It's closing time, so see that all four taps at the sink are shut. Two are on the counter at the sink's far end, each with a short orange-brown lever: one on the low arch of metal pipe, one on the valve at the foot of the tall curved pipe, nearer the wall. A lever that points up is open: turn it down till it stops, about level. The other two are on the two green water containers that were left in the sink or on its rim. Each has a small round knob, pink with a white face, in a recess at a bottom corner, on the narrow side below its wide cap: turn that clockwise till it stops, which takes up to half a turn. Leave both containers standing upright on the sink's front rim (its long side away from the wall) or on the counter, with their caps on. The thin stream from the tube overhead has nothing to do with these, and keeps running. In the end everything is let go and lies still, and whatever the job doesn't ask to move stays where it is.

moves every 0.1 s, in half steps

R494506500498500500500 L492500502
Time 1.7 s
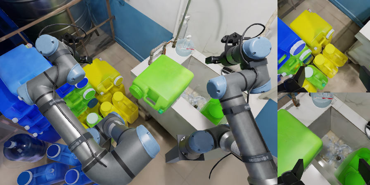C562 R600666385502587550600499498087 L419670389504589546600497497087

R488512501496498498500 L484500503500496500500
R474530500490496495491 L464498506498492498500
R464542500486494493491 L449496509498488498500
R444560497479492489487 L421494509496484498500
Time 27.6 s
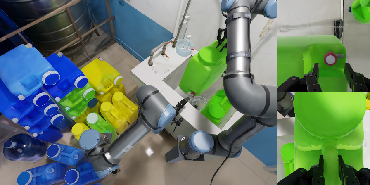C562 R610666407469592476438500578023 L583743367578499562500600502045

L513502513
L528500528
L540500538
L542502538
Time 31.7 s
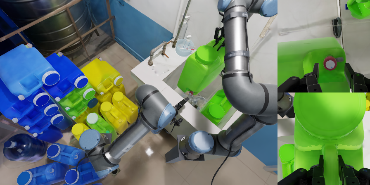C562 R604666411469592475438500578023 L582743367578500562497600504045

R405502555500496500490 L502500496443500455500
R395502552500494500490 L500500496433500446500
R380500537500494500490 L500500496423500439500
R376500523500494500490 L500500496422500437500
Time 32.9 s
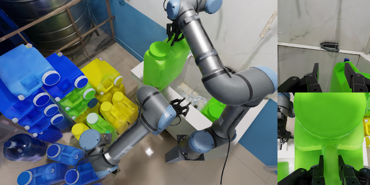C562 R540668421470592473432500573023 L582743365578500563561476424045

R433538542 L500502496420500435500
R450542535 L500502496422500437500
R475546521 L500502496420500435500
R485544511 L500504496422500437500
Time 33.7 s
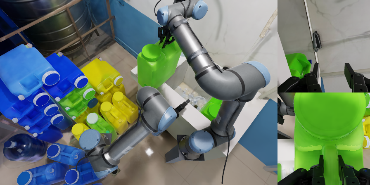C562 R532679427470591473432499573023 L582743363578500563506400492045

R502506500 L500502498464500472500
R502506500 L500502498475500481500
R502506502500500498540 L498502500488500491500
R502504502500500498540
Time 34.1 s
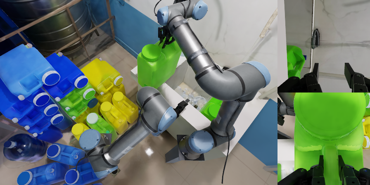C562 R532680427470591473432499573023 L582743363578500563494400507045

R502504502500500498540
R500504500500500500531
R500504500500500500517
R500504500
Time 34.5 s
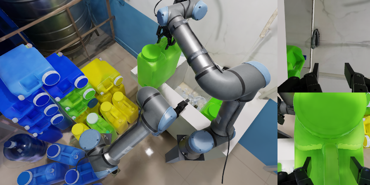C562 R532680427471592473432500573065 L582743363578500563494400507045

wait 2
R500494500
R500486500
R500466500
R500454500
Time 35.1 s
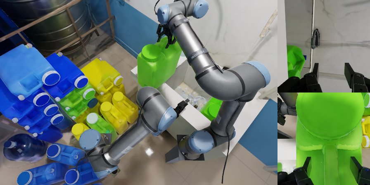C562 R532676427470592473432499573065 L582743363578500563494400507045

R512454495
R525462489500498498500
R545480481502498496500
R558490475504498496500
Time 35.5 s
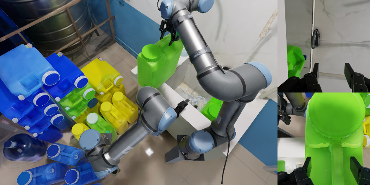C562 R537670425472592474431500573065 L582743363578500563494400507045

R582524465506500494500
R594548461506500494500
R607570454506500492500
R609578454506498492500
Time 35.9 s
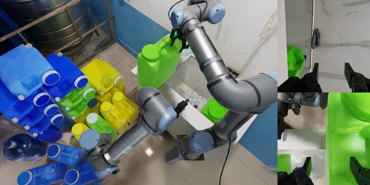C562 R552677418475594477431500573065 L582743363578500563494400507045

R613580452508498492500
R613580452508498492500
R613580452506500492500
R613582452506498492500
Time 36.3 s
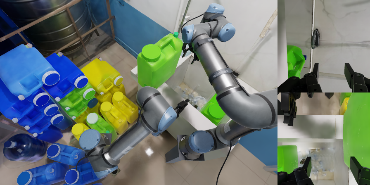C562 R575694408480596482430500572065 L582743363578500563494400507045

R613582452506498492500
R613582450508498492500
R613582452508500492500
R613582452508500492500
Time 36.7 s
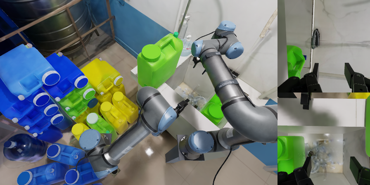C562 R596709400485598486430499571065 L582743363578500563494400507045

R613582452506498492500
R613582450506498492500
R613582450506498492500
R613582452506500492500
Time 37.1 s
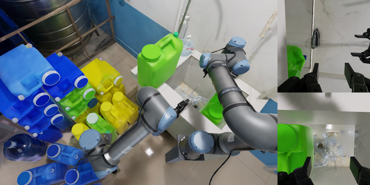C562 R614722392489599490429499571065 L582743363578500563494400507045

R613582452506500492500
R613582452506500492500
R613584450506498492500
R613584450506498492500
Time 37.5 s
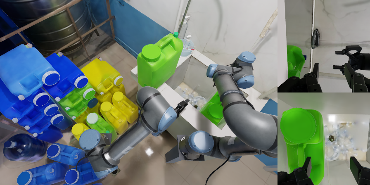C562 R637739382495600495429499570065 L582743363578500563494400507045

R605580454506498492500
R597574458506500492500
R578560464504500494500
R566550470502500496500
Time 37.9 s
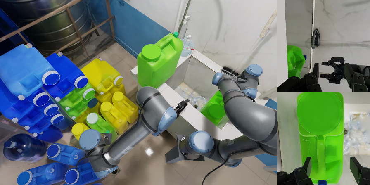C562 R654751375499600499428500570065 L582743363578500563494400507045

R543534480
R531524486502498498500
R512512493
R506506494
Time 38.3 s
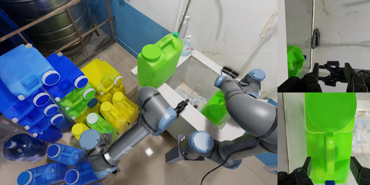C562 R659754373500600501428500569065 L582743363578500563494400507045

hold
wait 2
R500514500
R498528502
R498558506
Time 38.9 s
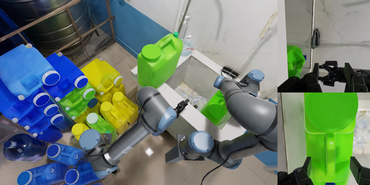C562 R659757373500600501428500569065 L582743363578500563494400507045

R496578508
R496590508498500500492
R496588506498500500492
R498574504498500500484
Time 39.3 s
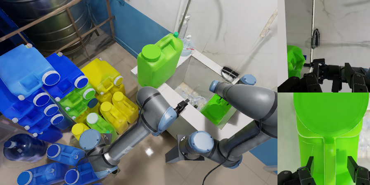C562 R658773374500600500428500569056 L582743363578500563494400507045

R498562500500500500491
R500540500500500500492
R500526498
R500510500
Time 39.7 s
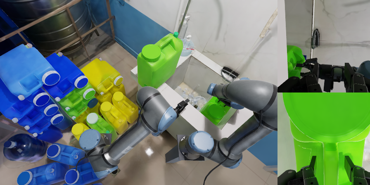C562 R658780374500600500428500569048 L582743363578500563494400507045

R500504500
R500502500500500500460
R500502500500500500460
R500500500500500500460
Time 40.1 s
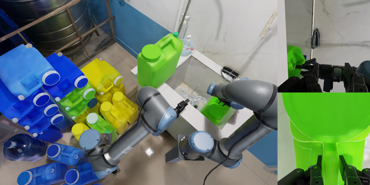C562 R658780374500600500428500569029 L582743363578500563494400507045

R498500500500500500470
R498500500500500500476
R498500500500500500476
R500500500500500500476
hold
R500490500
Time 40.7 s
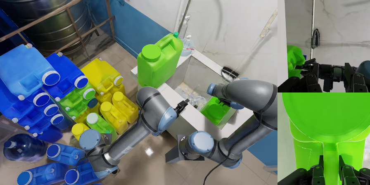C562 R658780374500600500428500569023 L582743363578500563494400507045

R500480500
R498450500
R500428502
R498392504
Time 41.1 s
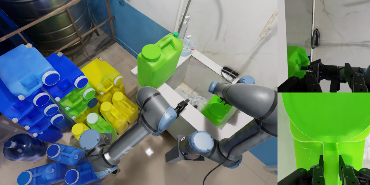C562 R658773373500600499428501569023 L582743363578500563494400507045

R496374504
R494354504
R492350502
R494344502
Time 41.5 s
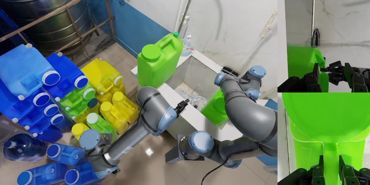C562 R656746373500600499428501569023 L582743363578500563494400507045

R494344502
R496346504
R498346504
R500344504
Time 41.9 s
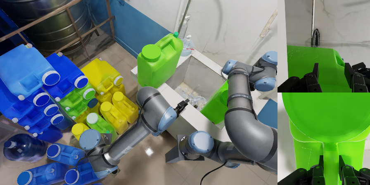C562 R655718373500600499428501569023 L582743363578500563494400507045

R500344502
R500344502
R500344502
R493356510
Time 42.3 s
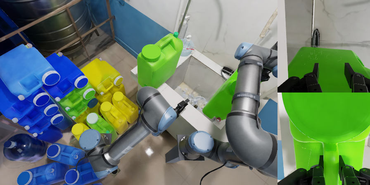C562 R655691373500600500428501569023 L582743363578500563494400507045

R485366517
R468392532500502500490
R455410543500504500490
R434440562500506500490
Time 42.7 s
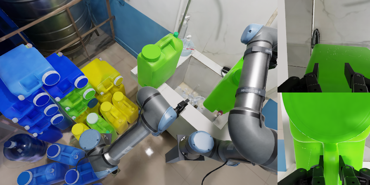C562 R649672379500600499429501570023 L582743363578500563494400507045

R424456574
R413476581500506500490
R411482583502506500490
R411490583502510500490
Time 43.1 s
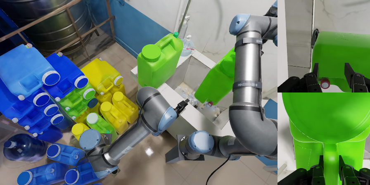C562 R633667394500600499432501573023 L582743363578500563494400507045

R413492583502510500490
R426496572500510500490
R436498560500508500490
R458498538500506500490
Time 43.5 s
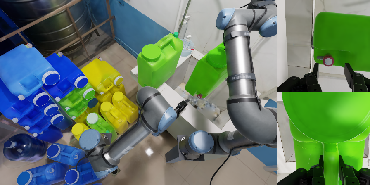C562 R621667405500600499436501576023 L582743363578500563494400507045

R470498526502506498490
R489498513
R496498508
hold
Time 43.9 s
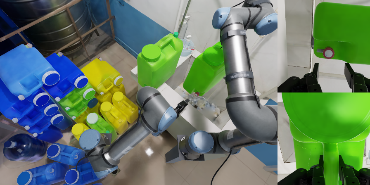C562 R618667408501600500438501578023 L582743363578500563494400507045

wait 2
L512500509
L521502515
L546500537
L561500550
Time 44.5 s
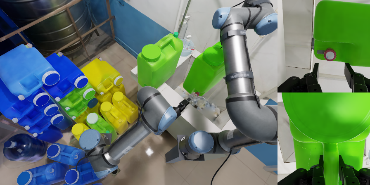C562 R618667408501600500438501578023 L587744367578500563494400508045

L567498556
L561500550
L548498539
L540498530
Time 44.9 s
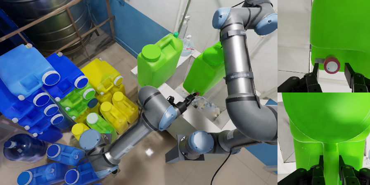C562 R618667408501600500438501578023 L597744376577500563494400508045

L525498519
L517498513
L508498506
L506498504
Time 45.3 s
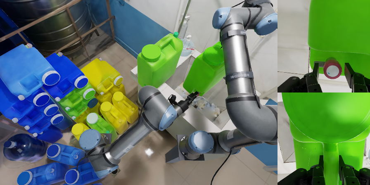C562 R618667408501600500438500578023 L600744378577500563494400508045

L502498502502500500460
L502498502502500500460
L502498500502500500460
L502500500500500500468
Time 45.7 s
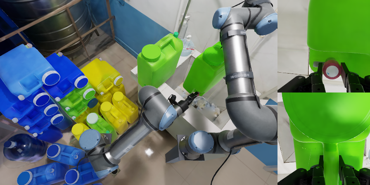C562 R618667408501600500438500578023 L600744378577500563494400507032

L502500500534500528468
L502500500569500556468
L502500500596500578490
L502500500596500578490
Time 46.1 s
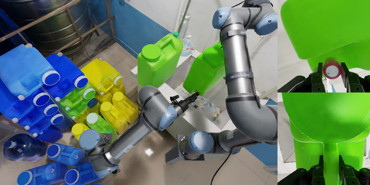C562 R618667408501600500438500578023 L600744378577499563528410466032

L502502500596500578490
L502502500596500580490
L502502500594500578490
L502502500594500580490
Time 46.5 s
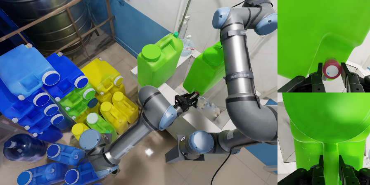C562 R618667408501600500438500578023 L600744378578499563558459429032

L502502498574500562490
L502502498555500547490
L502502498536500528490
L502502498529500524490
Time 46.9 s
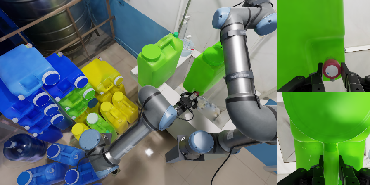C562 R618667408501600500438500578023 L600744378577500563563513423032

L502502498525500521490
L502500498525500521490
L500498498517502513490
L500498498508502504490
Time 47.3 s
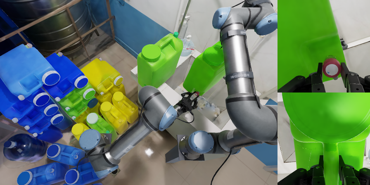C562 R618667408501600500438500578023 L600744378577500563560530426032

L500498498500502500514
L500498498500500500513
L492500494500500500513
L487498487500500500510
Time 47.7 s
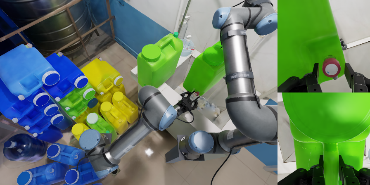C562 R618667408501600500438500578023 L600744378578500563560530426045

L469498474
L460496466
L450496459
L452496459
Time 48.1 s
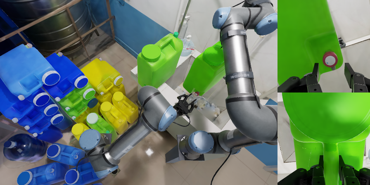C562 R618667408501600500438500578023 L594744373578500563560530426045

L462496468
L473496478
L489496489
L494496496
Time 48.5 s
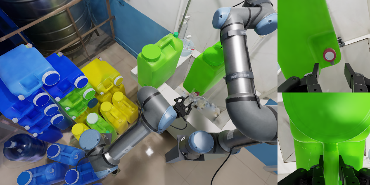C562 R618667408501600500438500578023 L588744368578500563560530426045

hold
hold
hold
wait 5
L492500492
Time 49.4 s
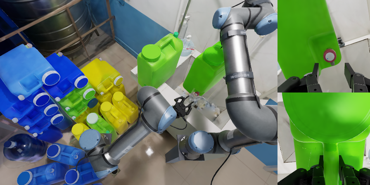C562 R618667408501600500438500578023 L588744368578500563560530426045

R498500500500504500490 L485500485
R494500494500518500490 L464500468
R489500489500534500490 L448500457
R481498479500556500490 L422502435
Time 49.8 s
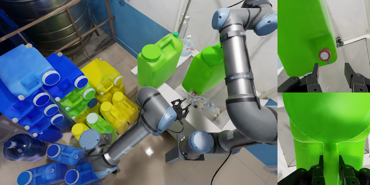C562 R616667407501600500450501586023 L581744362578500563560530426045

R475498475500572500490 L410502425
R472498470500584500490 L401502416
R470500470500586500490 L401502416
R468498468502586500490 L414504427
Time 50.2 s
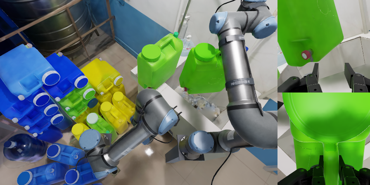C562 R611667402501600499499501600023 L563744347578500563560530426045

R466498466502586500490 L428504438
R456498457502578500490 L452504459
R445500449500568500490 L466504472
R426500430500556500490 L485504489
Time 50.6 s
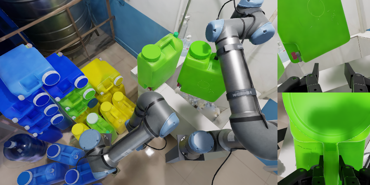C562 R603667394501600499545501589023 L554744340578500563560530426045

R414500421500548500490 L494504496
R407502414502540500490
R407504414502538500490
R410510421502530500490
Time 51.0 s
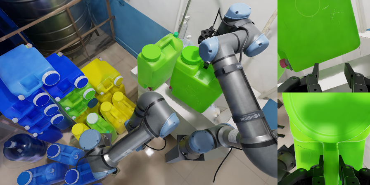C562 R586668378500600499567500574023 L554744340578500563560530426045

R416518429500524500490
R435532448500512500490
R452540463500508500490
R475542483
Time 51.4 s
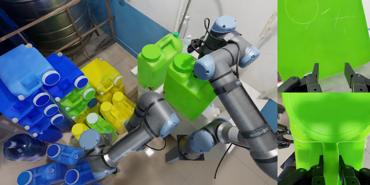C562 R575673370501600499573500568023 L554744340578500563560530426045

R488540491
R498532498
R500524500
R500512502
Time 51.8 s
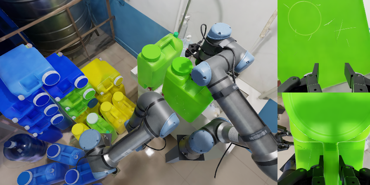C562 R574680369500600499574500568023 L554744340578500563560530426045

R500506502
hold
hold
R500502500500500500540
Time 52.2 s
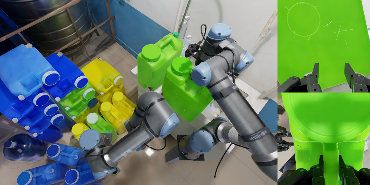C562 R574680369500600500574500568023 L554744340578500563560530426045

R500502500500500500540
R500502500500500500540
R500500500500500500531
R500500500500500500518
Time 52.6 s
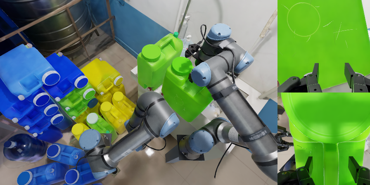C562 R574680369500600500574500568062 L554744340578500563560530426045

hold
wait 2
R500492500
R500484500
R500464500
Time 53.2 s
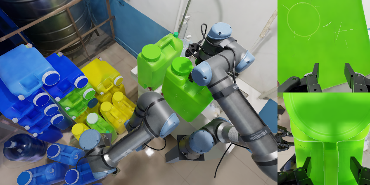C562 R574679369500600500574500568065 L554744340578500563560530426045

R500450500
R500430502
R498422502
R498424502
